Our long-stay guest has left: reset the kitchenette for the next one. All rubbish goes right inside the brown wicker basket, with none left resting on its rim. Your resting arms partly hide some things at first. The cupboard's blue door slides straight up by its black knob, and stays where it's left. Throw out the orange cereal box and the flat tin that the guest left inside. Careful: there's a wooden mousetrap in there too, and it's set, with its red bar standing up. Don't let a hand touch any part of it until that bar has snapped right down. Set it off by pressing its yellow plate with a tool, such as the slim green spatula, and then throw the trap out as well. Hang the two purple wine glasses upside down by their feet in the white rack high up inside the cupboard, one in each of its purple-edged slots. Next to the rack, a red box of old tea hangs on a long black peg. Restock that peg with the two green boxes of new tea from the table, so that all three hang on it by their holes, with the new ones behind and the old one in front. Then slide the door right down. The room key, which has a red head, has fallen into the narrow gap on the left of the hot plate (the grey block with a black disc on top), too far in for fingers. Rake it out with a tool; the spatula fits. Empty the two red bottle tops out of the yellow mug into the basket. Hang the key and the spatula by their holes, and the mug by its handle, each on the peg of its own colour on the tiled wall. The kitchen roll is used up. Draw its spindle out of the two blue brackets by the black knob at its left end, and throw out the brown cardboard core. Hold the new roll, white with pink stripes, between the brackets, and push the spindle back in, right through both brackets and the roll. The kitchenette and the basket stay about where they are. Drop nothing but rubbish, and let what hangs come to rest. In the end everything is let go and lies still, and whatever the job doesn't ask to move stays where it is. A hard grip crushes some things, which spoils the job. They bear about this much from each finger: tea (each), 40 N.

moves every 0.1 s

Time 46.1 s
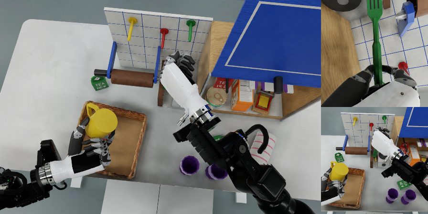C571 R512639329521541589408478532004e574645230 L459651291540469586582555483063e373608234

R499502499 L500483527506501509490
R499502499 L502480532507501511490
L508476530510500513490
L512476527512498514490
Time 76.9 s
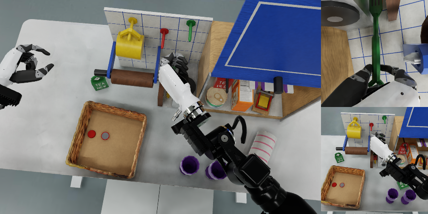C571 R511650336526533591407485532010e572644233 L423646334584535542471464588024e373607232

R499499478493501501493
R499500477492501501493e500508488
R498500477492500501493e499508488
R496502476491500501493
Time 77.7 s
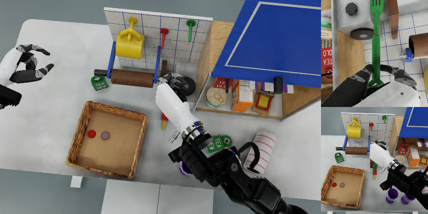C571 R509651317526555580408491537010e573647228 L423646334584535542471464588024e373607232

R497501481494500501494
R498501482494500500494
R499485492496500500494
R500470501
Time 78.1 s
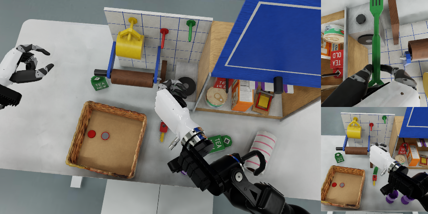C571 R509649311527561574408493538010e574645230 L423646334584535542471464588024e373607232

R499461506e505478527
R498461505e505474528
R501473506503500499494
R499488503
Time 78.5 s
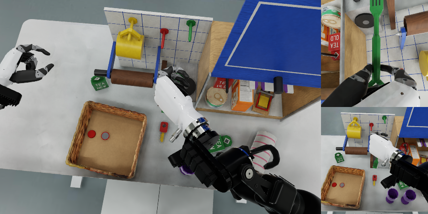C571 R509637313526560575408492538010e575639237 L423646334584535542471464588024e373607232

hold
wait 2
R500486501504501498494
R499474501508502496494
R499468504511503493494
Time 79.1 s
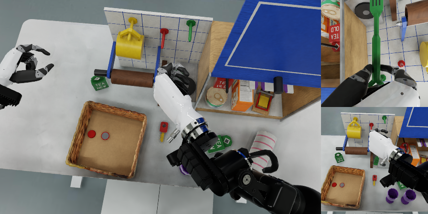C571 R509631314531553579409494540010e574636241 L423646334584535542471464588024e373607232

R501469508512504491494
R504475513513505489494
R506483516513506488494
R508494519510506488494e500480512
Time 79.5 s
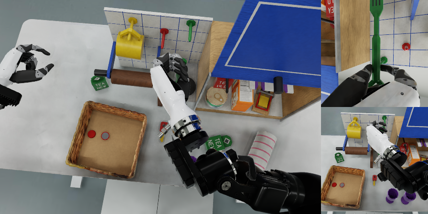C571 R511625319544533583411502546010e574628247 L423646334584535542471464588024e373607232

R509500521509506489494e499482511
R509498516506505493494
R507500512503503495494
R505503512503503495494
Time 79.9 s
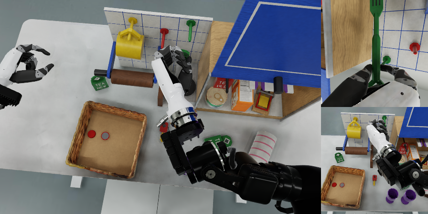C571 R514625325553522582415507552010e574623250 L423646334584535542471464588024e373607232

R505504512503502496494
R504502509502501497494
R504503507501502497494e500495503
R503502506e500494503
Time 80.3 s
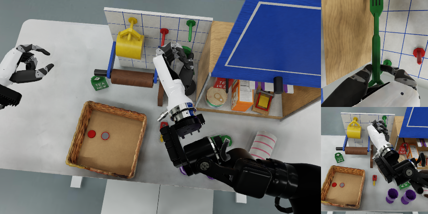C571 R516627329556517581417510555010e573623250 L423646334584535542471464588024e373607232

R503498506
R504500505501501498494
R504501505
R503501506501501498494
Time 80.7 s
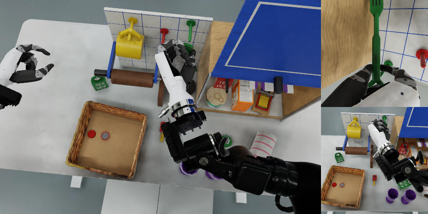C571 R517627331557515581418511556010e573622250 L423646334584535542471464588024e373607232

R502500504
hold
hold
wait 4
R501500502
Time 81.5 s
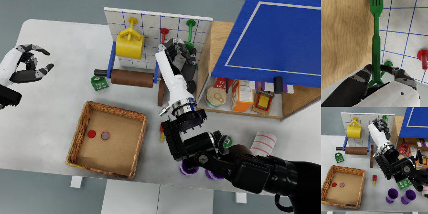C571 R517627331557514581418511556010e573622251 L423646334584535542471464588024e373607232

R502500504500501501494
R503501504499502502494
R502502504
R502502505
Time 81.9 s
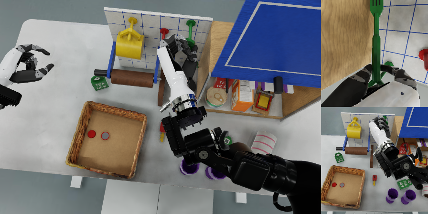C571 R518627333558515580419510557010e572622251 L423646334584535542471464588024e373607232

R501502505
R501502505
R503501506
R503502505501501500494
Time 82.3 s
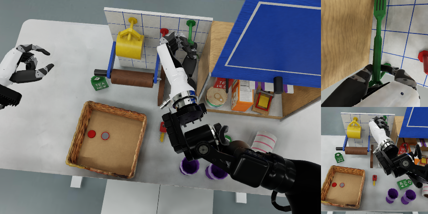C571 R518627335558515580418510557009e572623251 L423646334584535542471464588024e373607232

R502502505
R500500500500500500494
R500500500
hold
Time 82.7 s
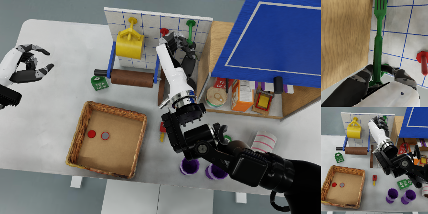C571 R518627335558515580418510557009e572623251 L423646334584535542471464588024e373607232

hold
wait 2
R502500498
R502500496
R502500495
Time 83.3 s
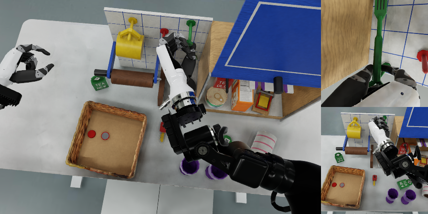C571 R518627334558515580418510557009e572623251 L423646334584535542471464588024e373607232

R502501494
R502501494
R502501497
R502502499
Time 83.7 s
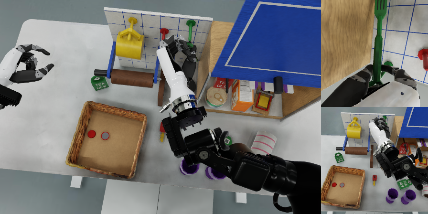C571 R518627333557515580418510557009e573623250 L423646334584535542471464588024e373607232

R502502500
R502502500
R502502500
R501502499
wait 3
R500500500503499499495
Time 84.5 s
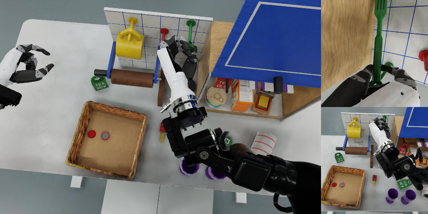C571 R518627333558514581418510557009e573623250 L423646334584535542471464588024e373607232

R500499500505498499495
R501501501505497499495
R500501501505497499495
R501501500505497498495
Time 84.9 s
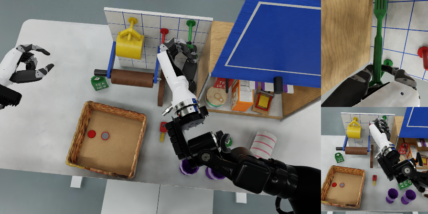C571 R518626333554507584416507554009e575625248 L423646334584535542471464588024e373607232

R501500501505497498495
R502500501505497499495
R501500501506497499495e503512491
R501501500506498499495e502512491
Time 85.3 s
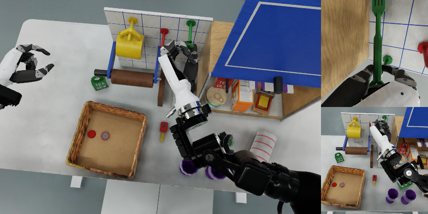C571 R518625333550498586414504551008e577628245 L423646334584535542471464588024e373607232

R501503500504498499495
R500502500505497498495
R501500501506497498495
R501501501505497499495
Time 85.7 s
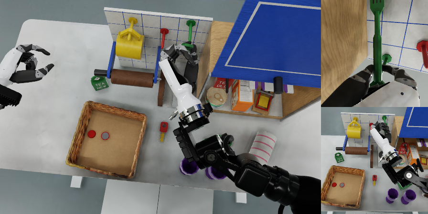C571 R518626333546490588412502547008e578631243 L423646334584535542471464588024e373607232

R501501500505497499496
R500501500505497499496
R501501501505498499496
R501500501505498498496
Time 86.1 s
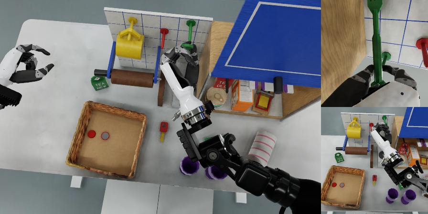C571 R518625333543483589410499543007e579632241 L423646334584535542471464588024e373607232

R500500501505497498496
R500501500503498499496
R501501500
R500501499497500500496
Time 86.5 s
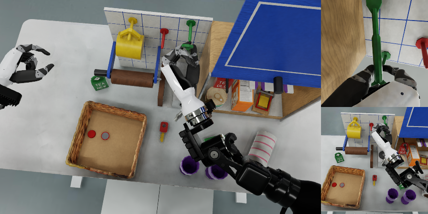C571 R518626333541480589409500542007e580632240 L423646334584535542471464588024e373607232

R500500498494501500496
R499497498493501501496
R499496498494501501496
R499497498494501500496
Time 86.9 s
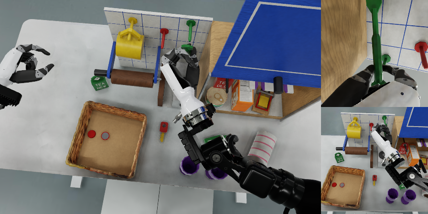C571 R518627332543490590410504543007e580630241 L423646334584535542471464588024e373607232

R500497498493501500496
R500496499493500501496
R499496500494500501496
R499497500494501500496
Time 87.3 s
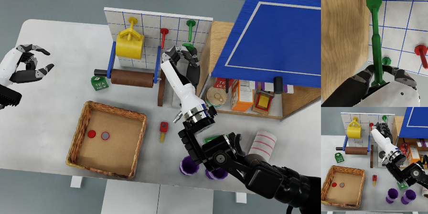C571 R518627332544501590410508544007e581628243 L423646334584535542471464588024e373607232

R499497500493501500496
R499497501493500501496
R499497502494500501496e497497504
R499498501494501500496
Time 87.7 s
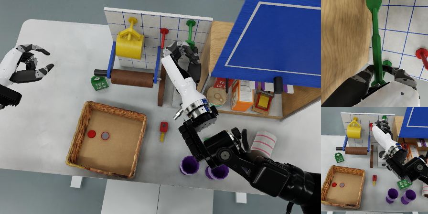C571 R519627332545511588411512544007e581625244 L423646334584535542471464588024e373607232

R497499500493501500496
R497496501496500500496
R497495501
R498498500
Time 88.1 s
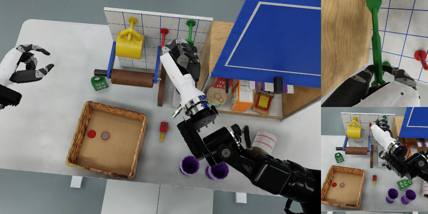C571 R518627332546515588411514544007e580624246 L423646334584535542471464588024e373607232

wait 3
R501498500
R503497499
R503498500
hold
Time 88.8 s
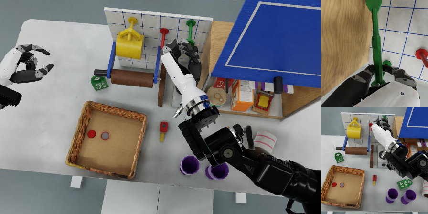C571 R519626332545515588411514544007e580623246 L423646334584535542471464588024e373607232

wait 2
R501500502
R501500503
R501499503
R501499503
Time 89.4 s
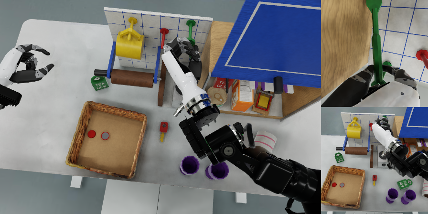C571 R519626333545515588411514544007e580623246 L423646334584535542471464588025e373607232

R501500504
R500500504
R500500502
hold
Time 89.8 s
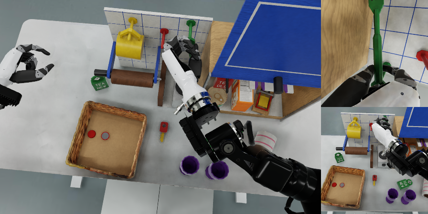C571 R519627334545515588411514544007e580623246 L423646334584535542471464588025e373607232

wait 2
R500498501
R501497500
R501498502
R501499504
